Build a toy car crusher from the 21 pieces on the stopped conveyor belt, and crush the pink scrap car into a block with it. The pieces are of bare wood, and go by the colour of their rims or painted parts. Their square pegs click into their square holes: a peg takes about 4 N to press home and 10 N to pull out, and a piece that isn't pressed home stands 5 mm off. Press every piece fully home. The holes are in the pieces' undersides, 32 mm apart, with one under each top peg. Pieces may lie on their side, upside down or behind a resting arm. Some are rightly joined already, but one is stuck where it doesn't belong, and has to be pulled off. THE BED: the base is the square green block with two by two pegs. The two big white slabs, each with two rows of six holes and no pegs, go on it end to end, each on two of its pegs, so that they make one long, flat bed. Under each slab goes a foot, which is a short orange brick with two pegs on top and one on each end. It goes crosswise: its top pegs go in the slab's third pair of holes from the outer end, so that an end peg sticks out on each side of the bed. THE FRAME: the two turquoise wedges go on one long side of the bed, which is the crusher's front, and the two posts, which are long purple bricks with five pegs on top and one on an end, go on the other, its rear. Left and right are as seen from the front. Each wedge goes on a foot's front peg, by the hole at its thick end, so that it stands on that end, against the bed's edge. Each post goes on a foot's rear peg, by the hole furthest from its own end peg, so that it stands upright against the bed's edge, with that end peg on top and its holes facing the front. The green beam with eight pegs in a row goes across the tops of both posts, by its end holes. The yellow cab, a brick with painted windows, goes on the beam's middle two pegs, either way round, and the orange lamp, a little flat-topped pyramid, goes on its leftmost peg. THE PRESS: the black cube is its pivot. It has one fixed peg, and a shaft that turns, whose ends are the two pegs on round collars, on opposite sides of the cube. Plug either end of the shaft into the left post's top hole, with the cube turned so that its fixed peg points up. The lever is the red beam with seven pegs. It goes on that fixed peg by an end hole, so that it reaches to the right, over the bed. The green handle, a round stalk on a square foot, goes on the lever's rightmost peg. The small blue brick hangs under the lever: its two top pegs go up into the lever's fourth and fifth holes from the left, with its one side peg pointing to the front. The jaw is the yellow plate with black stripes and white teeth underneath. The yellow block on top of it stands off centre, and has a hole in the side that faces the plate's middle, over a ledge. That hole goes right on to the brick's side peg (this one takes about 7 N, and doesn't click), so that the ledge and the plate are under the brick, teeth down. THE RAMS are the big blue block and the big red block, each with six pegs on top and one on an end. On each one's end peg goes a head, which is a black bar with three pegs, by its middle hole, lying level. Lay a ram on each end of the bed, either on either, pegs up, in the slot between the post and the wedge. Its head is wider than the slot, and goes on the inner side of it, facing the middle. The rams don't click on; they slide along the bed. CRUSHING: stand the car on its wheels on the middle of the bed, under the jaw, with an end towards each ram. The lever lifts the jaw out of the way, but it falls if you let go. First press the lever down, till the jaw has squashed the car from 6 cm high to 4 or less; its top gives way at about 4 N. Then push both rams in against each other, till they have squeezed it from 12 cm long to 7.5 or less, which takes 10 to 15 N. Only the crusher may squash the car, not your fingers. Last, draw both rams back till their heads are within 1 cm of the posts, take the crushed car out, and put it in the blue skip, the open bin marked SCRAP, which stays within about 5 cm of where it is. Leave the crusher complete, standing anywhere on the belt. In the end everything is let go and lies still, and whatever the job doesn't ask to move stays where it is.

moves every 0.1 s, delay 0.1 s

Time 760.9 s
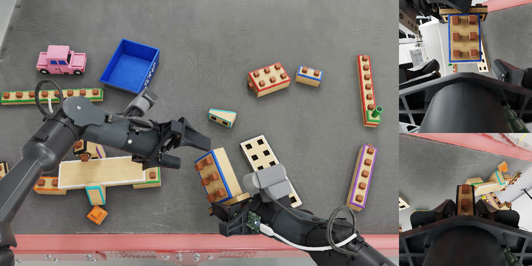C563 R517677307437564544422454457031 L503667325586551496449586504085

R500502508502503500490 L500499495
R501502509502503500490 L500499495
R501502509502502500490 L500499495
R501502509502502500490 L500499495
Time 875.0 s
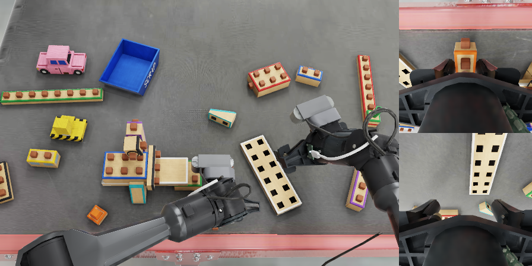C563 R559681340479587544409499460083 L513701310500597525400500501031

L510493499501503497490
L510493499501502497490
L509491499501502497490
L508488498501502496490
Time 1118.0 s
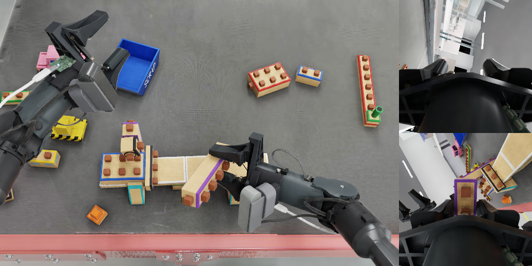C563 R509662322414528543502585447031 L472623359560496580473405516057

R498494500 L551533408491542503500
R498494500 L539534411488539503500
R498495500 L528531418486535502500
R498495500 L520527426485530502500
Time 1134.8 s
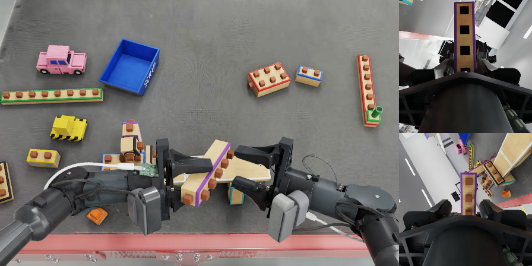C563 R520656317414526543500585448044 L511654310599509514501413549031

R518482535498518509500 L501501505498499501490
R522480539497520511500 L503502508496497502490
R525481540496521511500 L504502512495495502490
R527482538496521512500 L506503516494493503490
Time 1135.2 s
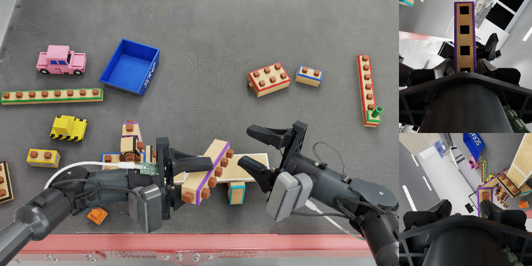C563 R525652328422521559483583447044 L511654312598510516501414551031

R528482536496520512500 L506503519493492503490
R529483534496520512500 L506504521491491503490
R529484532496519512500 L506505522491490503490
R530485530496519513540 L506506522490490503490
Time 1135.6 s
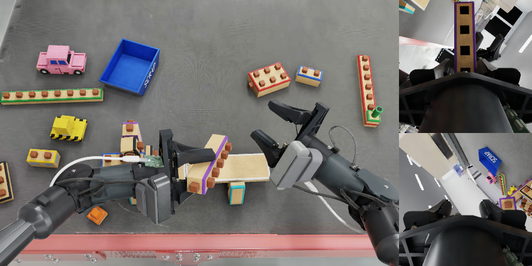C563 R534648340436517574460576448044 L512655316596514523498418557031

R530485528496518513540 L506505523491490503490
R530486525496518513526 L505504522491489502490
R530487523496517513506 L505504522491489502490
R530489521496516513500 L504503521491489502490
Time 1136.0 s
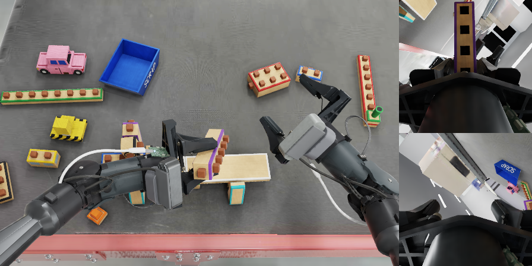C563 R544647350452516586439564454084 L513657323593519533493424565031

R529489519496516513500 L504503521492489502490
R528490517496515512500 L503502520492489501490
R527491516497515512500 L502501520492489501490
R526492514497514512500 L502501519493489501490
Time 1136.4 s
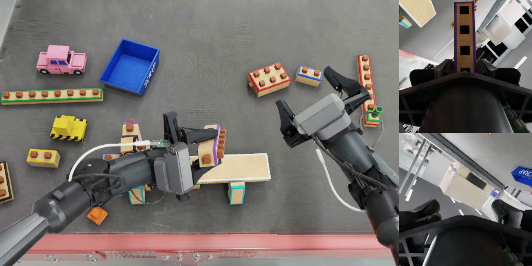C563 R555648357469519593421549463084 L514658329588523542485431571031

R526492513497514512500 L502500519493489501490
R524493511497513512500 L501500518494490501490
R523493510497513512500 L500499518494490501490
R521495508497512512500 L500498517494489501490
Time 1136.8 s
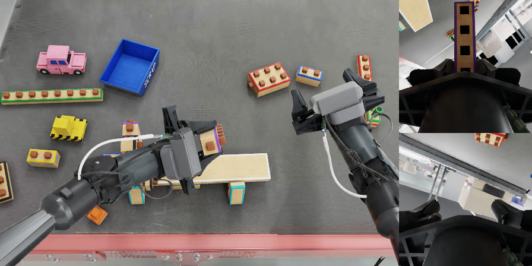C563 R567652361487527595407529479084 L514660335581528551474440576031

R520495508498512511500 L499497516495489501490
R519495507498511511500 L499497515495489500490
R518495506498511510500 L498497516496489500490
R517496505498511510500 L498496515496489500490
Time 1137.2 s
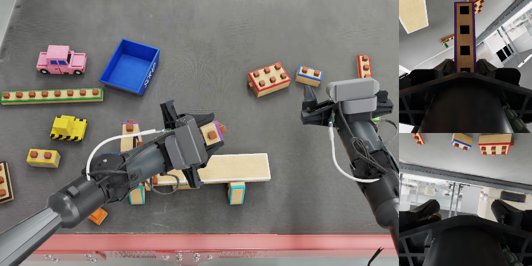C563 R574657363498535594401513493084 L513661339576531557464447577031

R515496505498510510500 L497496515496489501490
R514497504498510509500 L497495514497489501490
R513497504497510508500 L497494514497490501490
R512498503498510508500 L496493513498490501490
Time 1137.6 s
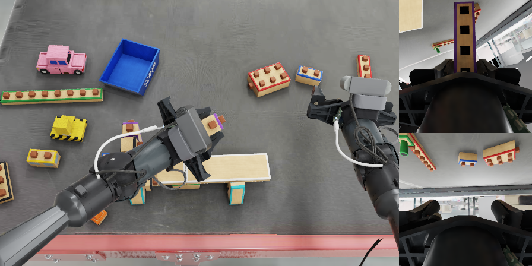C563 R581665363508548587401494513084 L512662343567536565451456575031

R511498502498510509500 L495493512498490500490
R509499502498510509500 L495492512499490501490
R509499502497509507500 L495492512500489501490
R507500501497508507500 L494491512500489501490
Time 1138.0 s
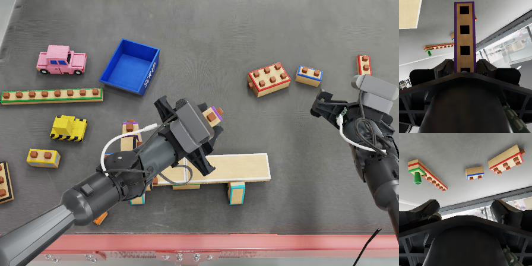C563 R585672361513558580407480530084 L511663346561539569442464573031

R505501501496508507500 L493491512500489501490
R504502500496508508500 L493490512501489501490
R503502499496508508500 L492489511501489501490
R501503498496508508500 L491488511501489501490
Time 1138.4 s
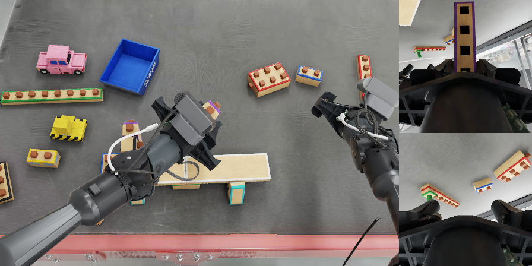C563 R586679358514570570417470547084 L510663348553542573431472566031

R501503498495508508500 L491488511502489501490
R500503498495508508500 L490488510502488501490
R498503497494508509500 L490487510502488502490
R497504496494507509500 L489486510503489502490
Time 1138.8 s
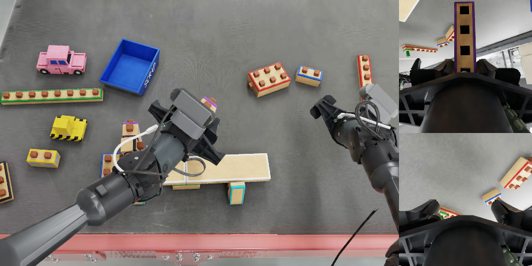C563 R584686355510580558430464562084 L508664349545546577421480558031

R496504496494507509500 L489485510503489502490
R495504495493507508500 L488486509503488501490
R494505494492507509500 L488485509504488502490
R492504493492507509500 L487485509504488502490
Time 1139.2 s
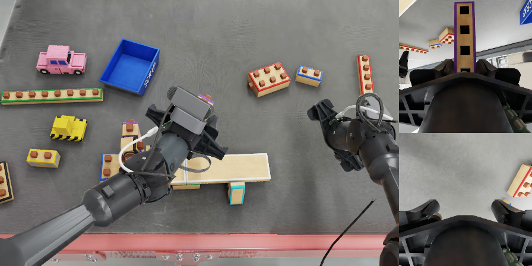C563 R580693351502589546446462575084 L506665350536549579413487548031

R490504492491507509500 L486484509504488502490
R489503492491506510500 L486483509505488502490
R487503491490506510500 L485483508505487502490
R485503490490505511500 L485482508505487502490
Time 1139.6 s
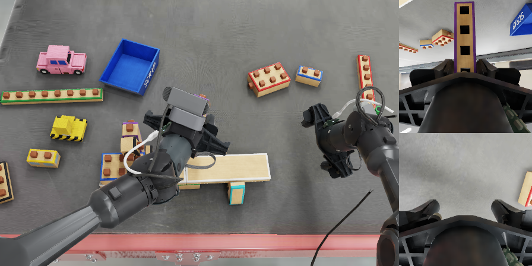C563 R574697347492594534463466586084 L504665349528553580407494536031

R484502488489505511500 L484482508506487502490
R482501487489505511500 L484481508506487503490
R481500487488505511500 L483481508506487503490
R480499486487504512500 L483480508507488503490
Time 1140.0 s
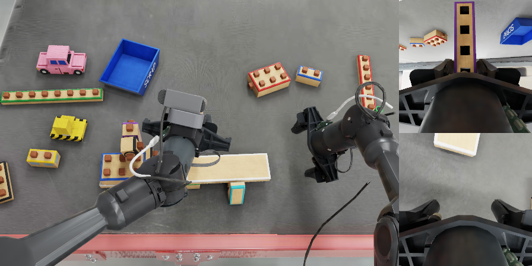C563 R566700343478595521478474594084 L502666348519556581403500523031

R479497485487503512500 L483480508508489504490
R486496487491500507500 L485480509509492505490
R488494488491499506500 L486480510510494506490
R488494488492499506500 L487479510510496507490
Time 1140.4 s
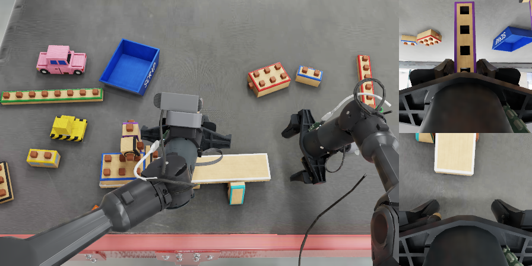C563 R559701340466593511490485598084 L500666346512558580401505512031

R487493487492499507500 L487479511510496507490
R490494487493498505500 L487478511510497507490
R492493488494497504500 L487479512511497508490
R493493488494497503500 L488479512511498508490
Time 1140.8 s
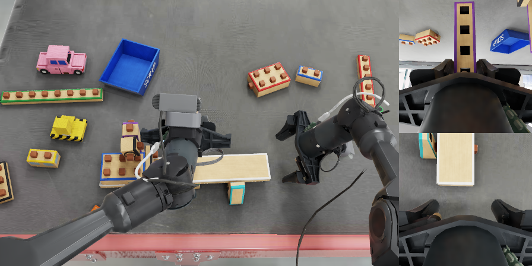C563 R554701339459591506495491600084 L500666346511559580401506510031

R493492488494496503500 L488478512512498508490
R492492487494496504500 L488478513512499508490
R492492487494496504500 L488478513512499508490
R494492488495496503500 L488478513512499509490
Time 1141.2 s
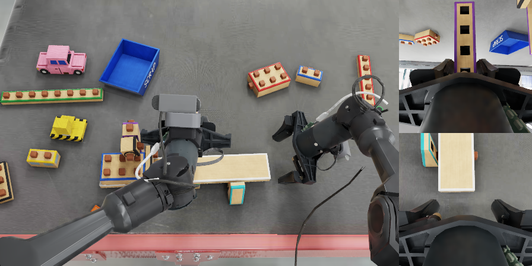C563 R552701338455589503498496600084 L500666346511559580401506509031

R497493488497496501500 L488478513512499509490
R499493489498495500500 L488478513512499509490
R500493489498495499500 L488478513512499509490
R500493489498494499500 L488478513512499509490
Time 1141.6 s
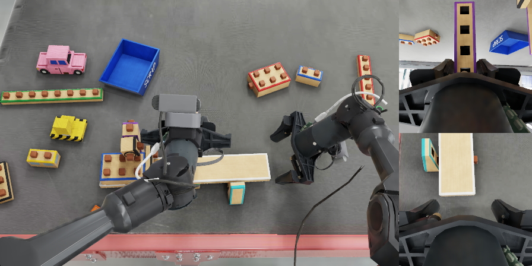C563 R551701338452588501499498600084 L500666346510559580401506509031

R500493489498494499500 L490480512511500508490
R500493488498494499500 L493482510510501507490
R500494488498494499500 L495485508508501505490
R500493488498494499500 L495487507507501505490
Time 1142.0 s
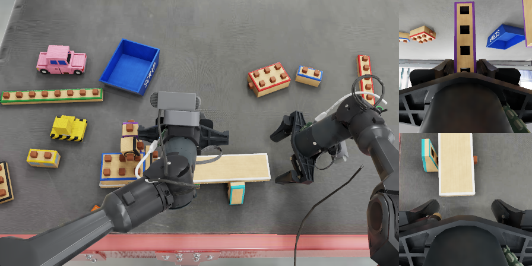C563 R551701338452588501499498600084 L498664347508557582400502508031

R500493488498494499500 L495487507507501505490
R500494488498494499500 L495487507507501505490
R500494489498494499500 L496487507507501505490
R501494489499494499500 L496487507507501504490
R500493488499494499500 L496488506506501504490
R500493489499494499500 L496490506506501503490
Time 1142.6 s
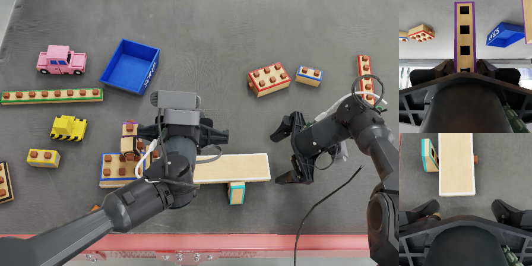C563 R551701338452588501499498600084 L498663347507556583400501508031

R500493489499494499500 L497490506506501503490
R501493488499494499500 L497490505506500503490
R501493488499494499500 L497491505505501503490
R500493489499494499500 L497491505505501503490
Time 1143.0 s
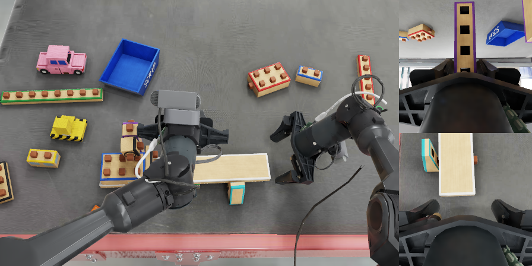C563 R551701338452588501499498600084 L498663348507555583400500508031

R500493489499494499500 L497491505505501503490
R501493489499494499500 L497492505505500503490
R501493489499494499500 L497492505505500503490
R501493489499494499500 L497491505505501503490
R500493489499494499500 L497491505505501503490
R500493488499494499500 L497491505505501503490
R501494490499495499500 L497491505505501503490
R501494491499495499500 L497491505505500503490
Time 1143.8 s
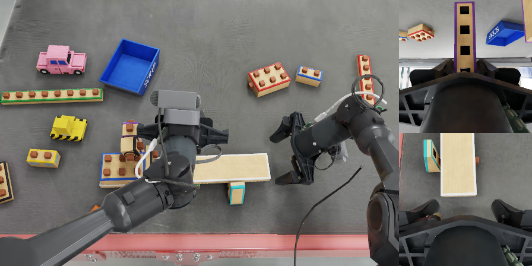C563 R550701337452588500498499600084 L498663348507555583400500508031

R501494491499495499500 L497491505505500503490
R501494492500495498500 L497491505505501503490
R502494492500496498500 L497492505505501503490
R502494492500496498500 L498492504505501503490
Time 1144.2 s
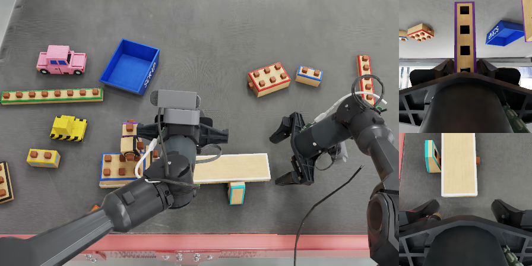C563 R550701337452588499498499600084 L498663348507555583400500508031

R502494492500496498500 L498492504505501503490
R502494492500496498500 L497492504505501503490
R502494492500496498500 L497492505505501503490
R501495493500496499500 L497492505505501503490
R500497495499497499500 L498492504505501503490
R500499497 L497492504505501503490
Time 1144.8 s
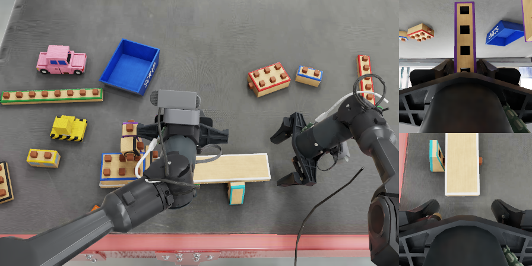C563 R551699336453588499496499600084 L498663348507555583400500508031

L497492505505501503490
L498492504505501503490
L497492504505501503490
L508492509506501503490
L519493513506501503490
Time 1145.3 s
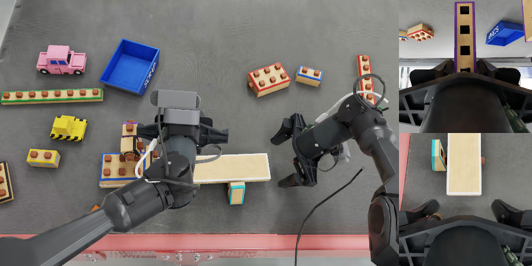C563 R551699335453588498495500600084 L498663348507555583400500508031

R497502500500500502500 L530496516507500503490
R494504500500500504500 L536500517508500503490
R493504499500499505500 L530500515507500503490
R490507499500500506500 L529503513508500502490
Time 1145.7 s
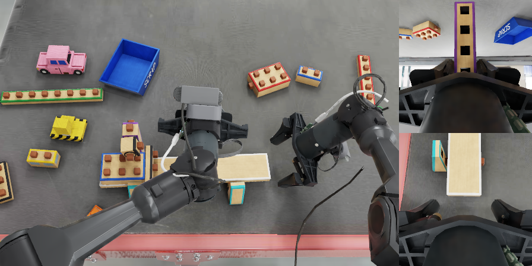C563 R551699335452588498494499600084 L508665352507553584400500508031

R489509498499500507500 L529504512508499501490
R489510498499501507500 L526503510508499501490
R489511499499501507500 L523505507508499501490
R490511500499501507500 L518505505508499501490
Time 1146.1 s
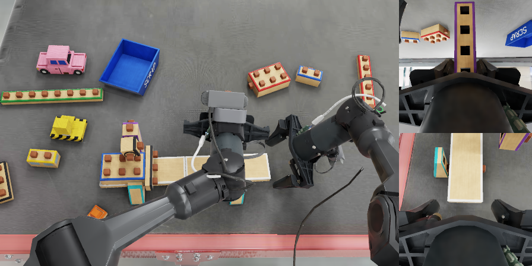C563 R548700335447585497493499600084 L519672355507552585400500508031

R491510500499501506500 L514501504508499501490
R491510500499502506500 L508498503508499501490
R492509500499502506500 L504495502508499501490
R492509500498502505500 L501492502508499500490
